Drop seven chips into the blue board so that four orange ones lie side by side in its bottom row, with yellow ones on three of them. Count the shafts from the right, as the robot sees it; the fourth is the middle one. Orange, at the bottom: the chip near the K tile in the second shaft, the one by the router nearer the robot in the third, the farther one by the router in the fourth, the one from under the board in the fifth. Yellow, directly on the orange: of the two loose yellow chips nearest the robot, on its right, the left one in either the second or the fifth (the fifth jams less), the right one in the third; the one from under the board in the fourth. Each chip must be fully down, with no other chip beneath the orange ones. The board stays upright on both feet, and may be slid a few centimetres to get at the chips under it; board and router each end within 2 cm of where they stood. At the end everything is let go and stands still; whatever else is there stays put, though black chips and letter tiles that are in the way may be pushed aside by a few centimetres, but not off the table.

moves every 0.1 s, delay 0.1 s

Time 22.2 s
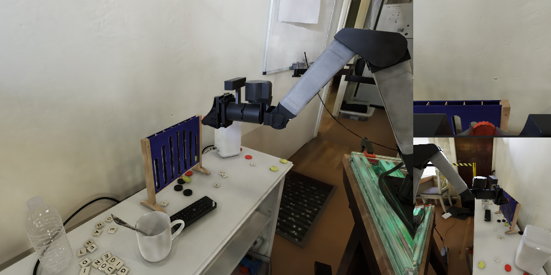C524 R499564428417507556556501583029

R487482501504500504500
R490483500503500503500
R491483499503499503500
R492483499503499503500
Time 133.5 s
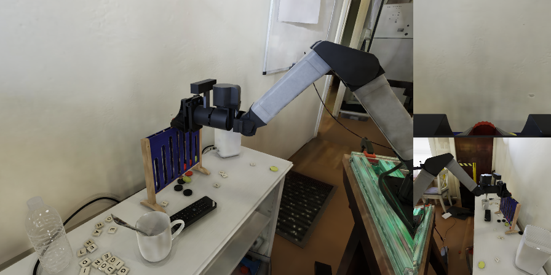C524 R474562418417502555555500583030

R500500500500500500507
hold
hold
hold
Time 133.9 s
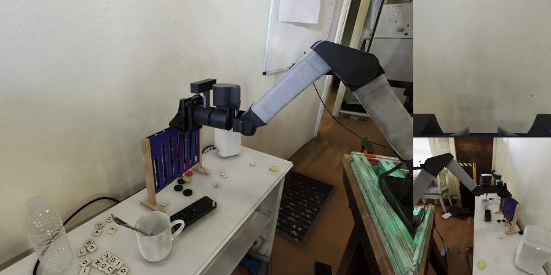C524 R474562418417502555555500583039

hold
hold
R501498500
R501495500
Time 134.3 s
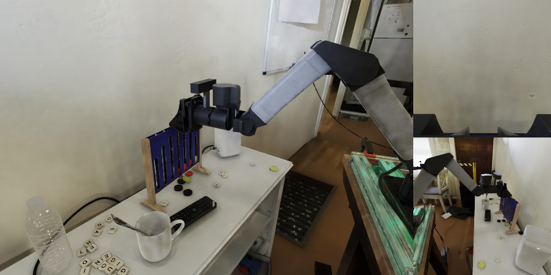C524 R474562418417502555555500583039

R501490500
R501484500
R501477500
R502471499
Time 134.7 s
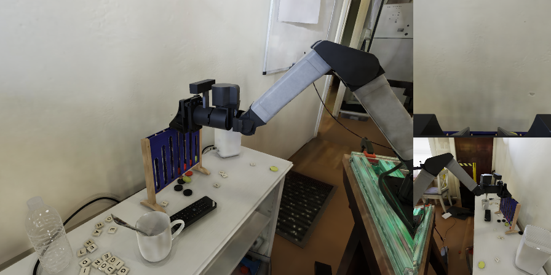C524 R474562418417504555555500583039

R506468501501500503488
R510466503502500504488
R516467507502500505485
R520473507502500504487
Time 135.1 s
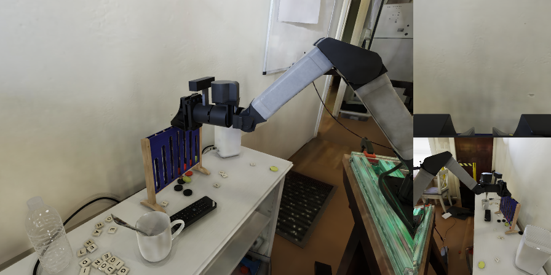C524 R474560418417504555555500583021

R519480508501500503495
R516487509501500502495
R514490507501499502486
R513489506501498502500
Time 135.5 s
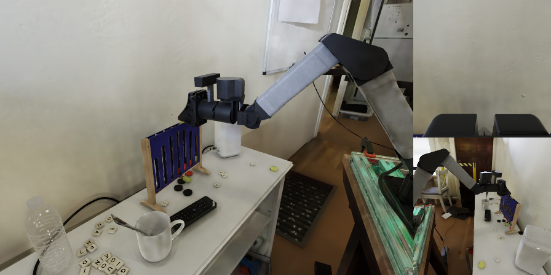C524 R478559420417504556556500583000

R511488504501498502500
R510488504502499503500
R508488503502499503500
R508492502
